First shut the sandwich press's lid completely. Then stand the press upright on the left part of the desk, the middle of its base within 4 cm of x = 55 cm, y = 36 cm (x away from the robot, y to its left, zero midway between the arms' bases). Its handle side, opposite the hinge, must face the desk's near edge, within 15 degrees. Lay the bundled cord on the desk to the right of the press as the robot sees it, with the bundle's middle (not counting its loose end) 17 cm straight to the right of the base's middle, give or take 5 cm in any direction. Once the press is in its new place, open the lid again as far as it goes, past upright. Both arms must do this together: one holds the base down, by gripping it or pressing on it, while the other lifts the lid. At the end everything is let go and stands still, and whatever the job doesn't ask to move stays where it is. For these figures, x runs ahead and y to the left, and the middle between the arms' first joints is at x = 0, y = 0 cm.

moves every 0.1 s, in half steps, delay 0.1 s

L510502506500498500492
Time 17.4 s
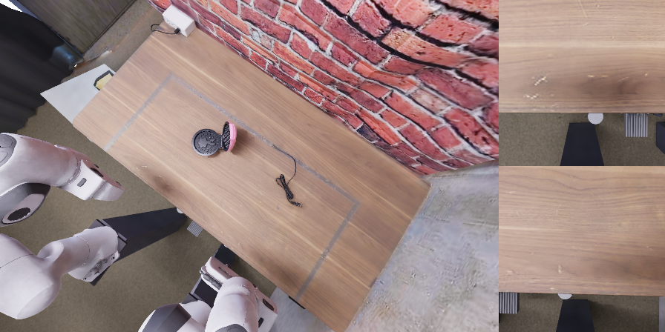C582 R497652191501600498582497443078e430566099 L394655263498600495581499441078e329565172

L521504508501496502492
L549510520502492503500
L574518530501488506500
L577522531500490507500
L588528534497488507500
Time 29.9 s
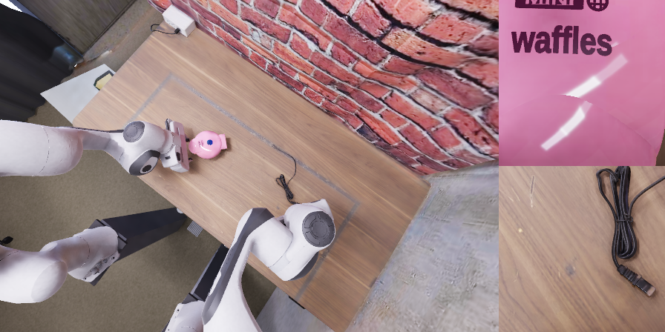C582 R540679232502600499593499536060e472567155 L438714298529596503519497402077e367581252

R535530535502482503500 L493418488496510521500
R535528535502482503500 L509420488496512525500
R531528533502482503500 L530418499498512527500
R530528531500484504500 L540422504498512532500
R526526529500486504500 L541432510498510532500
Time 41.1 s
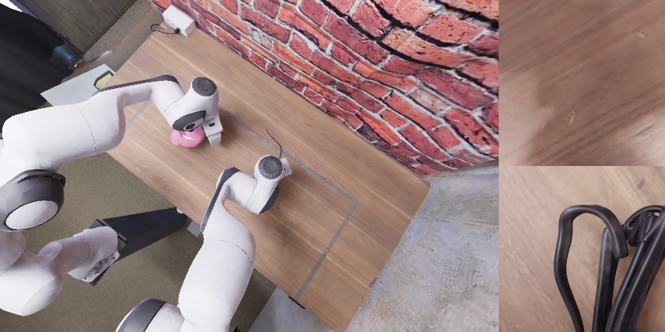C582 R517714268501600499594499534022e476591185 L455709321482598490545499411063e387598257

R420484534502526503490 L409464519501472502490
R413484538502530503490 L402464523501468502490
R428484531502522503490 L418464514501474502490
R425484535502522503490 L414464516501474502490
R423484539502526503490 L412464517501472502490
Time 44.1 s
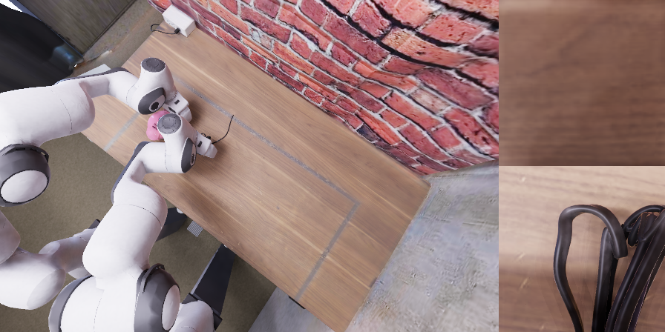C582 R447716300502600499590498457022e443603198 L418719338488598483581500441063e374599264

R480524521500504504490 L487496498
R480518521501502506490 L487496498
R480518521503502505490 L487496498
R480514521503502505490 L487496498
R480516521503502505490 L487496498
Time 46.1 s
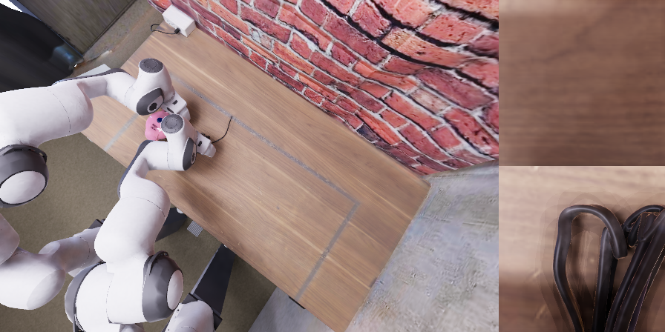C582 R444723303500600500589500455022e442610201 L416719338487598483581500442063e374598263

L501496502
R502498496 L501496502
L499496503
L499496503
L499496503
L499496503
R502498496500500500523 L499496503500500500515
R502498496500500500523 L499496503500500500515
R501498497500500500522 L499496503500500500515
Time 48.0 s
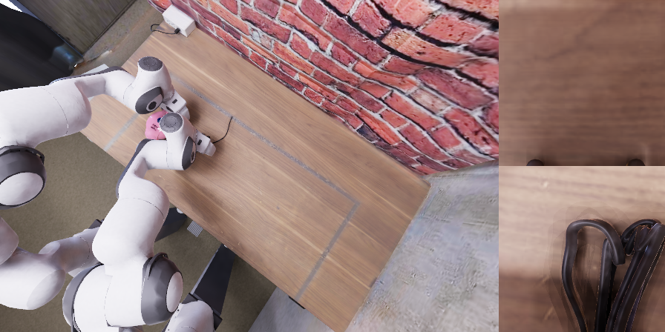C582 R444719304500600502590501456068e442609200 L416716338487598483581501442078e374596262

R492454498514480503500 L503374493504500495500
R491478493519476505500 L495382480506500494500
R491494493522476506500 L477404453507500491500
R491502493523476507500 L461424430508498490500
R491500496525476506500 L448438417510498489500
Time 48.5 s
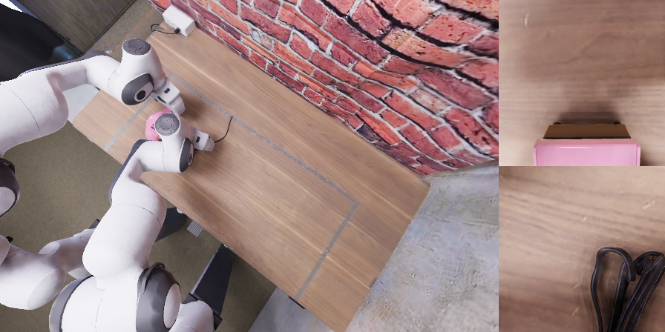C582 R443711306497599512595506468077e443602198 L416697339489598487581501441078e371586255

R491496496517482506500 L457456432510498489500
R490494499520480507500 L457456428512500488500
R488490503523476507500 L456454426515500486500
R488492503523476507500 L460456429516500488500
R486494504527472507500 L463458434514498489500
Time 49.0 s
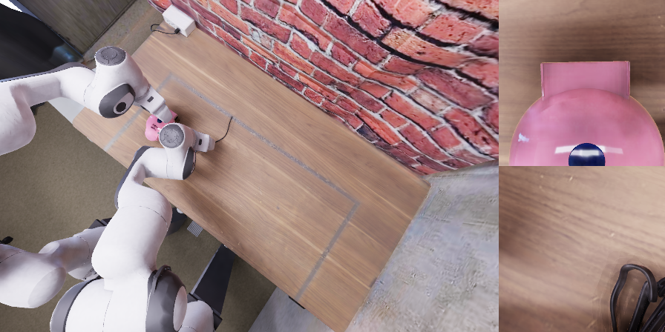C582 R442711307492597524598513483077e447601197 L408690328493599491581500441078e365575244

R485494506532468507500 L468462442513498490500
R484494507536464509500 L480472458509500492500
R483494510537462511500 L489482474508500493500
R484496512537462511500 L495488484506500494500
R487500517538462510500 L499494491504500495500
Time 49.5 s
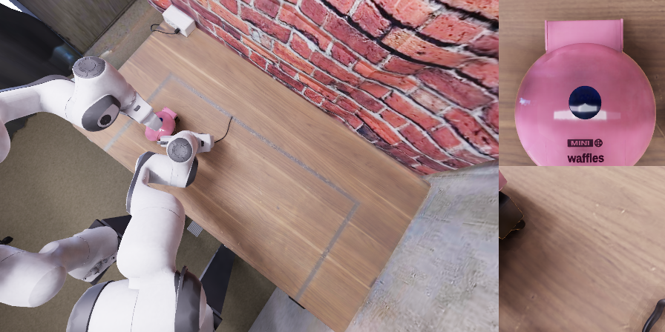C582 R439710308480590540598518508077e457601197 L404685321496600495581500442078e362568235

R486504520538462510500 L501496495504498495500
R483506522541462510500 L502494496504498495500
R482506525541462510500 L502494496
R483504526541462510500 L500494496
R486504527542464512500 L499496498
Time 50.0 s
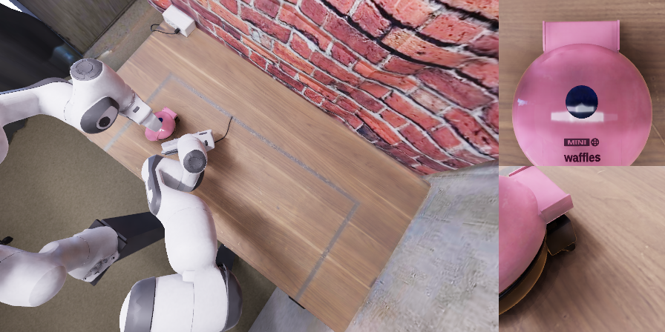C582 R437709310464578551591518538077e475608196 L404685320498600497581500442078e361568234

R487502529543464514500 L499498498
R489502532543464514500
R491502536544466516500
R492504537544466516500
R492506537542466517500
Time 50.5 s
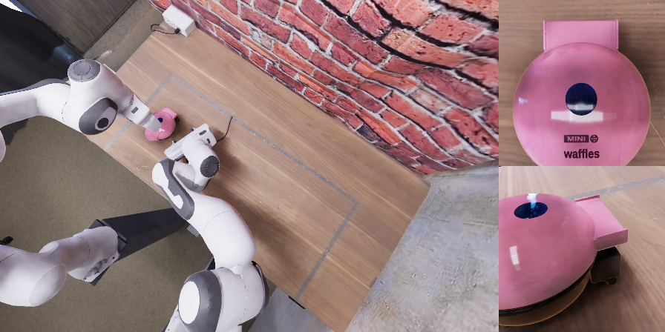C582 R433708311446564555576509564077e492624193 L404684320498600497582500442078e361567233

R493512539537472515500
R492516542530478515500
R489526544521488511500
R486532543512496509500
R484536540506500506500
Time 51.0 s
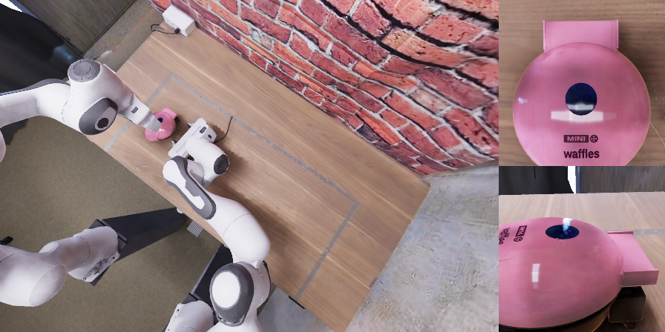C582 R430709315433550555564501577077e499642191 L404684320498600497582500442078e361567233

R485534537
R485528534
R489522532e467526519
R491520531e469520518
R492518530
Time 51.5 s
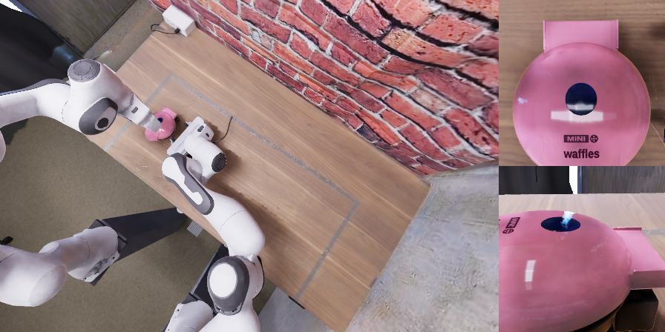C582 R426713318432548555563500578077e496647193 L404684320498600497582500442078e361567233

R492516530
R495516526
R500518523
R504518519
R507518516
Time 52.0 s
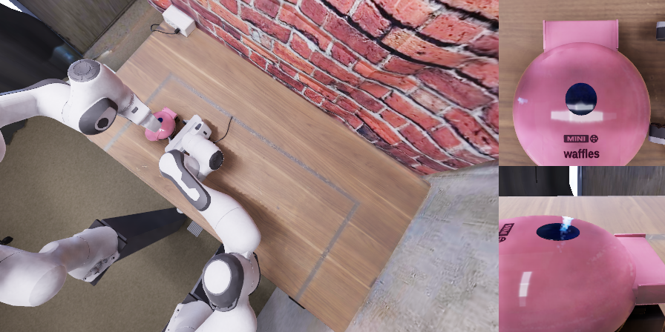C582 R424713320432548555563499578077e493647195 L404684320498600497582500442078e361567233

R506516515
R506516515
R505512513
R502508511
R500504507
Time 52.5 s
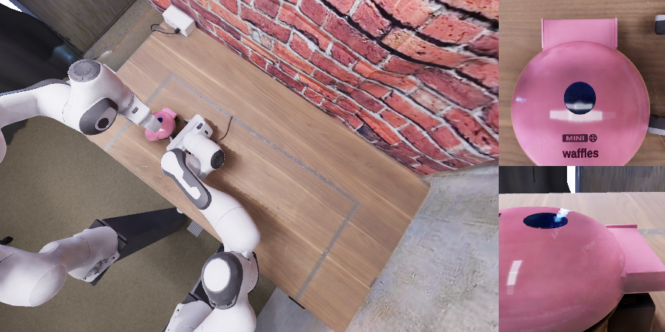C582 R425715321432548556564500577077e492649195 L403684320498600497582500442078e361567233

R498500504
R498496501
R498494501
R497494499
R497494499
R497494499
R499496498
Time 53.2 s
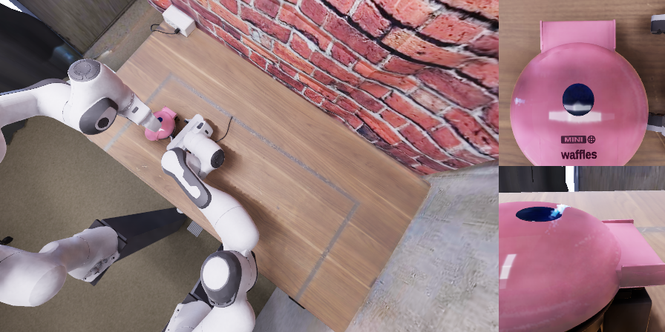C582 R425716322432548556564500577077e491650195 L404684320498600497582500442078e361567233

hold
hold
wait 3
L497510495
L492520491
L482544478502500499500
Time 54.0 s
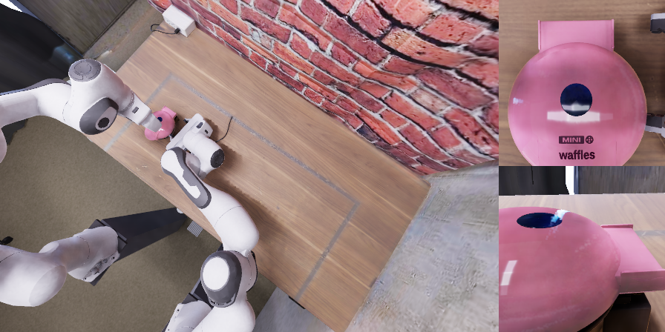C582 R425715322432547556564501577077e491650195 L404685320498600497582500442078e361568233

L471566466504498500500
L467564464
L460572461504498500500
L460572461
L461568462504498500500
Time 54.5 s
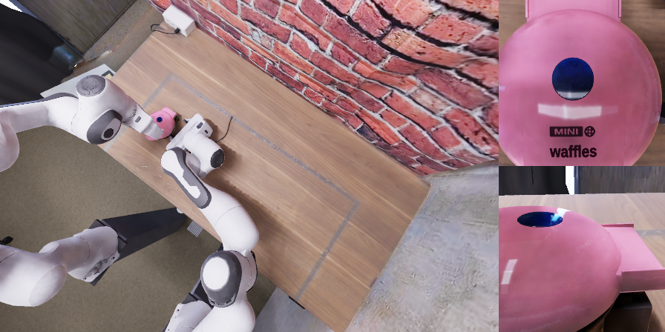C582 R424715322432547556564501577077e491650195 L401695316500600498582499443078e361569236

L468566470
L474560480
L481552488
L484538493
L488532495
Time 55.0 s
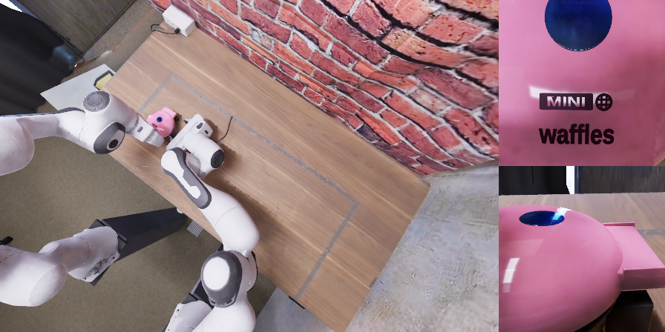C582 R425715322432547556564501577077e492650195 L398707312501600498583498444078e362572241

L491528496
L492524498
L492522498
L493520500
L494520501
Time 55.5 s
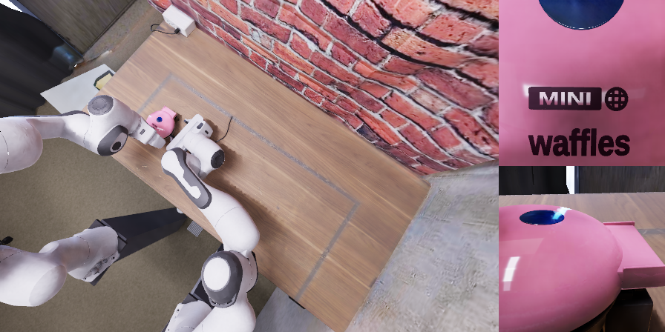C582 R425715322432547556564501577077e492650195 L397712312502600498583498444078e363574244

L497520502
L497516502
L498512504
L498508504
L498504504
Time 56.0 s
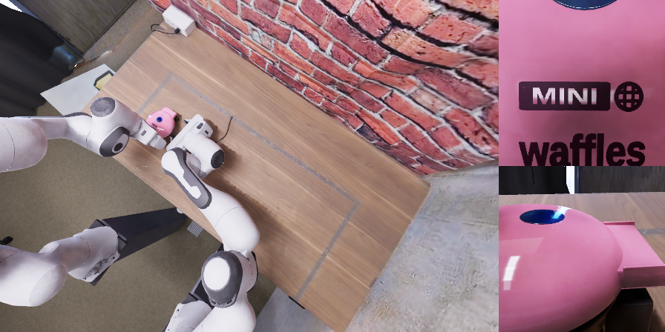C582 R425716322432547556564501577077e492650195 L397714311502600498583498444078e363576246

hold
hold
hold
hold
hold
